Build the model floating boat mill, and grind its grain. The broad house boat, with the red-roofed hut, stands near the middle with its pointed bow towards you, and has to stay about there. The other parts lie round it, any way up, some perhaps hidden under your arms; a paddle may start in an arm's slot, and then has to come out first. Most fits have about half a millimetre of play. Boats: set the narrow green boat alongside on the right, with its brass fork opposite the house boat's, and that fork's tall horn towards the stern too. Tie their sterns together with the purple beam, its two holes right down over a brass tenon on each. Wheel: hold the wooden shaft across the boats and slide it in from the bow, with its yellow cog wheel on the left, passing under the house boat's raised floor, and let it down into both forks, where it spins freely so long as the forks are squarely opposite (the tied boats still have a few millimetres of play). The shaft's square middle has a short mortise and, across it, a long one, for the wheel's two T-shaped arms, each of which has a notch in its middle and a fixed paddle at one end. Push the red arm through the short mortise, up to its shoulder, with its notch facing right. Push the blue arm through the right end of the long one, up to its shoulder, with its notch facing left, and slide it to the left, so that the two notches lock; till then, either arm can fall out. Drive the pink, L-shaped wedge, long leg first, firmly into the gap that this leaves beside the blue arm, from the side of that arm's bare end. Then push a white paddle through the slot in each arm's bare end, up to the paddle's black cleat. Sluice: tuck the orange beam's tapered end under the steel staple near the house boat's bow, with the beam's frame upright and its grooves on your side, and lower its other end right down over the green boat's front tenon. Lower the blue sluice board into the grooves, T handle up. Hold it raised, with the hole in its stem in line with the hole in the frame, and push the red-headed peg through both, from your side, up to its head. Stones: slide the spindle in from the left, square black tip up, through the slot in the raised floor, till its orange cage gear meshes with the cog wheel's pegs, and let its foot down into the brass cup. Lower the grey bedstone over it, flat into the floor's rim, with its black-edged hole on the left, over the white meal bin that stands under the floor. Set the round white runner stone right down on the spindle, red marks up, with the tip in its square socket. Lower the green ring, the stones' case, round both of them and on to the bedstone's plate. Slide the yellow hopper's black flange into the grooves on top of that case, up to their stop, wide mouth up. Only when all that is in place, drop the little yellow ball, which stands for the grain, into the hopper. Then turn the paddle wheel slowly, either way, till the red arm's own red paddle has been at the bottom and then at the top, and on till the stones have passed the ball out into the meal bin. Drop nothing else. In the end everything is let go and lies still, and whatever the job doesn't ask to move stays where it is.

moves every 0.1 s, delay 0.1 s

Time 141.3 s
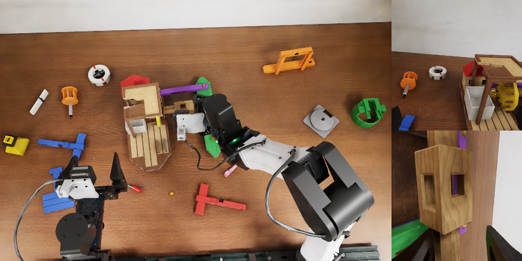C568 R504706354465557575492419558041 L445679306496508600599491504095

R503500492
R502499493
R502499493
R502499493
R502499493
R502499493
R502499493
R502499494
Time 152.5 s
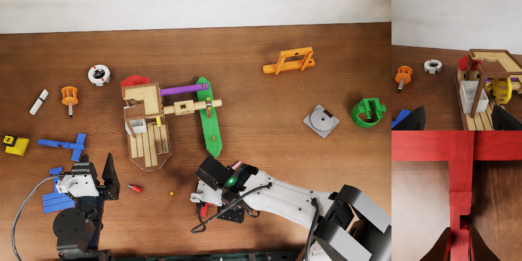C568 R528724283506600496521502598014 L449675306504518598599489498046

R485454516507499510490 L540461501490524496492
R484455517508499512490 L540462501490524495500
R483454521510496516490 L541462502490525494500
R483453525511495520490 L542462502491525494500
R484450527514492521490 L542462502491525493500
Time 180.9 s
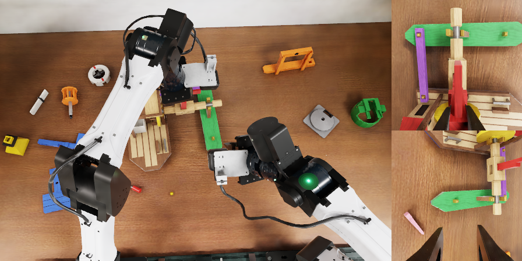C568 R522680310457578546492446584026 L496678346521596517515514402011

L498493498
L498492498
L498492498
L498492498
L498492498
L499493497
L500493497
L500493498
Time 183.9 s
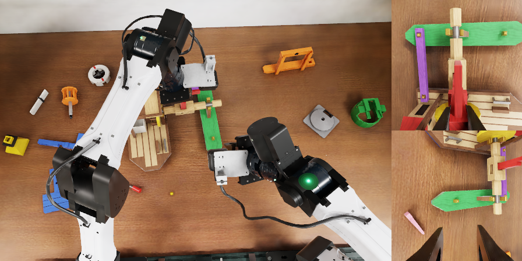C568 R522680310457578546492446584026 L495677346522596517514514402012

L500516507495500499500
L500518507495500500500
L500518507495499500500
L500518506495499500500
L500518506495499499500
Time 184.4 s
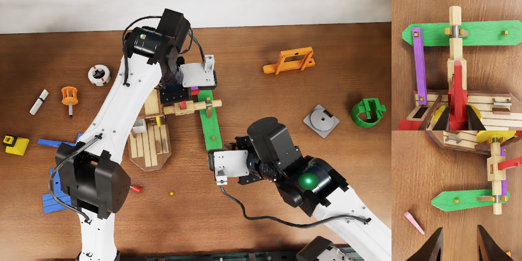C568 R522680310457578546492446584026 L495680346522596515514512402012

L500519506495499499500
L500521506494500499500
L500524506494500500500
L500522506494500500500
L501520506494500500500
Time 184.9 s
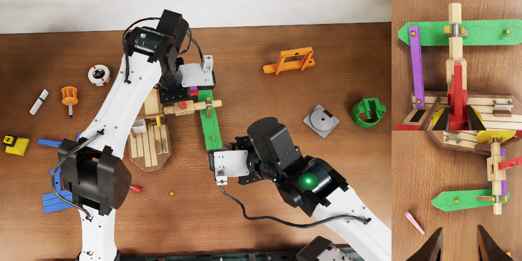C568 R522680310457578546492446584026 L495683347523597512514509401012

L501520506494499499500
L501518506495499499500
L501517505495499499500
L501519504495500499500
L501519505495500499500
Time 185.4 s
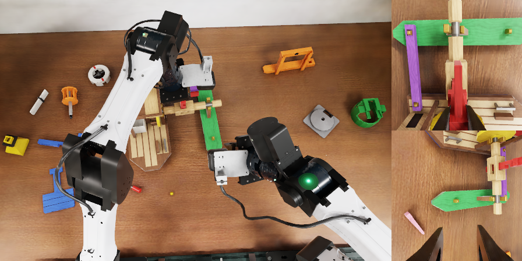C568 R522680310457578546492446584026 L495686348523597509514506401012

L501520504494500499500
L501522504494500499500
L501521504494500499500
L501519503495499499500
L501521503494499499500
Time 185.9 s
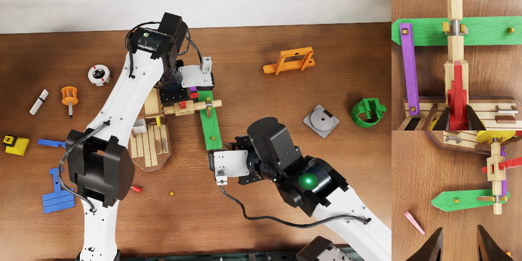C568 R522680310457578546492446584026 L495689349523597507514504401012

L501521503494499499500
L501520503494499499500
L502517502495500499500
L502514502496500499500
L502513502496500499500
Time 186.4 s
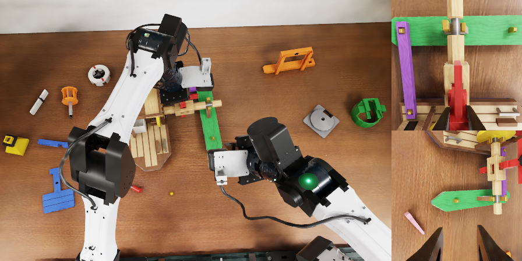C568 R522680310457578546492446584026 L494691349523597505514502401012

L502513502496500499500
L502513502496500499500
L502513502496500499500
L502513502496499499500
L502513502496499499500
L502513502496499499500
L502513502496499499500
L502513501496499499500
L502513501496499499500
L502513501496499499500
L502513501496499499500
L502513501496499499500
L502512501496500499500
L502507501
L502502501
hold
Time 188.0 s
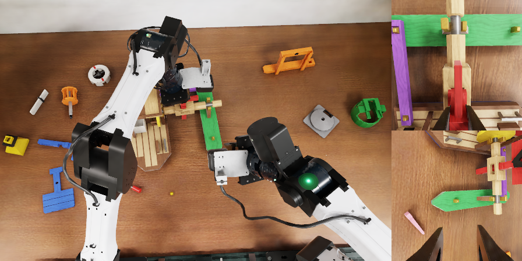C568 R522680310457578546492446584026 L495695350524597502514499401012

hold
hold
hold
hold
hold
hold
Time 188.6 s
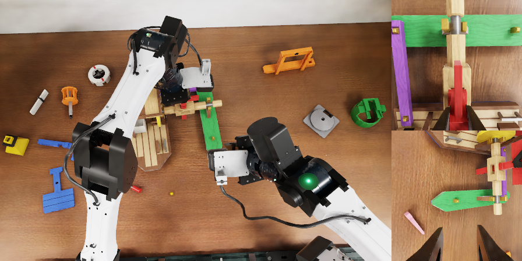C568 R522680310457578546492446584026 L495695350524597502514499401012

L501499500500500500536
L501499500501500500536
L499500501501500500517
L498500500
L497500500
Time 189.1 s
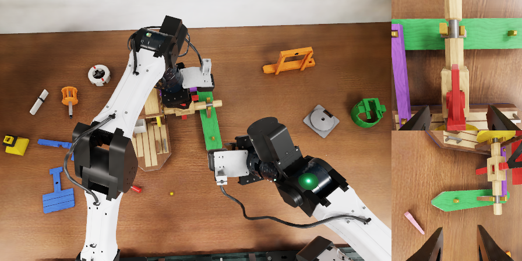C568 R522680310457578546492446584026 L496694350526597501514498401047

L497500500
L496501500
L496501500
L496502500
L495501500
L495502500
L495502500
L496502500
L496502500
L495502500
L495502500
L495502500
L496502500
L495502500
L495502499
L495502499
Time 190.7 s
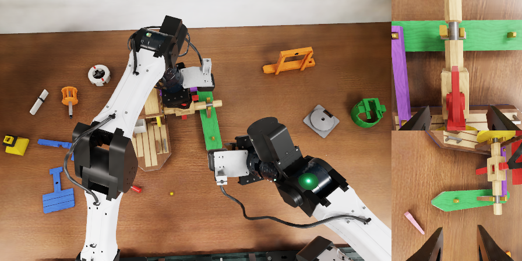C568 R522680310457578546492446584026 L496694350526596501514497401047

L495501499
L495501499
L495501499
L495501499
L495501500
L495501500
L496499500
L496499500
L496499500
L496499500
L496499500
L496498500
L497497501
